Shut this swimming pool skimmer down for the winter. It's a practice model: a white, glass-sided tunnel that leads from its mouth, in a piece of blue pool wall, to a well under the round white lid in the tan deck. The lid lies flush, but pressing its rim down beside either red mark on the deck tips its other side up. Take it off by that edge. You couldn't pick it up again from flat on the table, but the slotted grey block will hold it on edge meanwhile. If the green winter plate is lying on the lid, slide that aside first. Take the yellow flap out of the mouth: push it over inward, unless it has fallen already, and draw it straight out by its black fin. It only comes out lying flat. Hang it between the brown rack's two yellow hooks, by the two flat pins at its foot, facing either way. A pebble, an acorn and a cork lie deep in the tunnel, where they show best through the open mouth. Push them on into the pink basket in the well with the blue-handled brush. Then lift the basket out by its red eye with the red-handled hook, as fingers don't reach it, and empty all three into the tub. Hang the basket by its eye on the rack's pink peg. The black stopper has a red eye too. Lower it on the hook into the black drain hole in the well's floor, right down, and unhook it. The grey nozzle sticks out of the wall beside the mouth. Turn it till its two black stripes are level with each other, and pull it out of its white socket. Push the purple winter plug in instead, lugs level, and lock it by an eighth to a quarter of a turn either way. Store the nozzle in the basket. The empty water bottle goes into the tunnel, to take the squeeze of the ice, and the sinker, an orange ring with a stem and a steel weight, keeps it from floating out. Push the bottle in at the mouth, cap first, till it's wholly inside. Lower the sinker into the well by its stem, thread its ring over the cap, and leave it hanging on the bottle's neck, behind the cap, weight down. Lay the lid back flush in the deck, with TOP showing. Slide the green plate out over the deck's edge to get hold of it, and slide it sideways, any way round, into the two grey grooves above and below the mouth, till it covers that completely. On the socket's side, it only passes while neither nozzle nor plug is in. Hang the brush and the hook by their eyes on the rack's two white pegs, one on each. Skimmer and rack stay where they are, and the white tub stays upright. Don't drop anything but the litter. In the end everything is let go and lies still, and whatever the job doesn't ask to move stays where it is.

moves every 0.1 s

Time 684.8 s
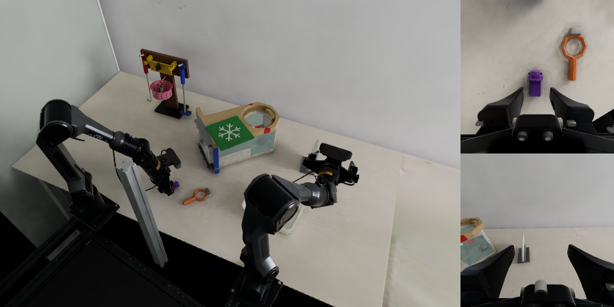C548 R582695422540534585590500457099 L444741424520597513553500416048

L498510502
L498511502
L498512502
L498512502
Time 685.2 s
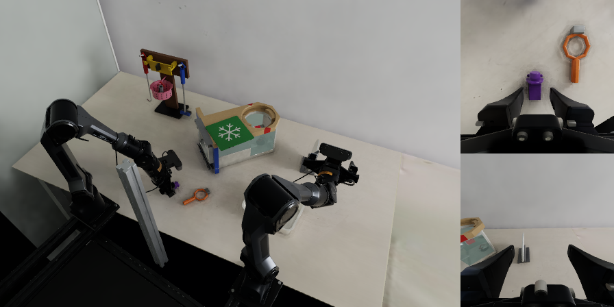C548 R582695422540534585590500457099 L445744425520597513553500415048

L497510502
L497507501
L496505501
L496504501501500501460
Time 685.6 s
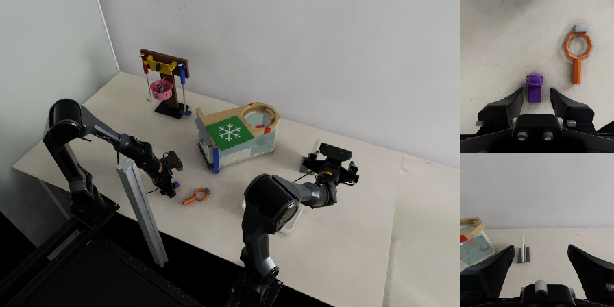C548 R582695422540534585590500457099 L445745425520597513553501415041

L496503500501500501460
L496503500500500501467
L496503500500501501477
L496503500500501501477
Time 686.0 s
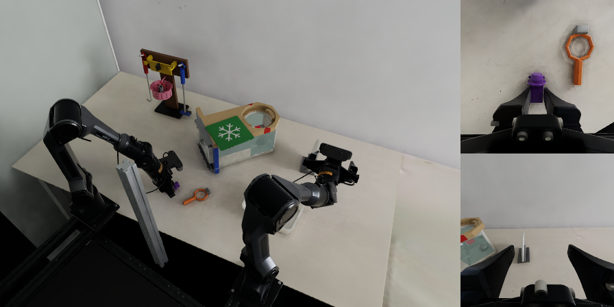C548 R582695422540534585590500457099 L445745425520597514554501416024

L496503500500501501477
L496503500
L496503500
L496503500
